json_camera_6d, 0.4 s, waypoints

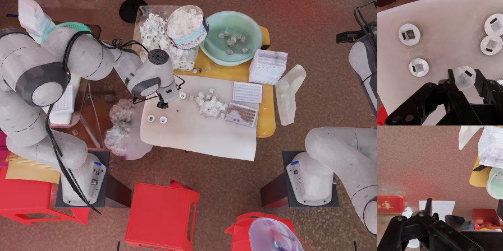R 548 -289 979, -1 -14 99, -100 3 0, 87. L -94 -102 1277, 2 37 93, 35 -87 34, 32. Camera 1217, -2 -36 -93
{"right": {"position": [0.548, -0.289, 0.979], "rotation": [0.028, 0.990, 0.140, -1.000, 0.029, -0.005], "gripper": 0.087}, "left": {"position": [-0.094, -0.102, 1.277], "rotation": [-0.938, -0.316, 0.143, 0.347, -0.874, 0.340], "gripper": 0.032}}

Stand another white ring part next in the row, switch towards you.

{"right": {"position": [0.548, -0.289, 0.979], "rotation": [0.028, 0.990, 0.140, -1.000, 0.029, -0.005], "gripper": 0.087}, "left": {"position": [-0.090, -0.090, 1.270], "rotation": [-0.999, 0.053, -0.004, -0.051, -0.931, 0.362], "gripper": 0.000}}
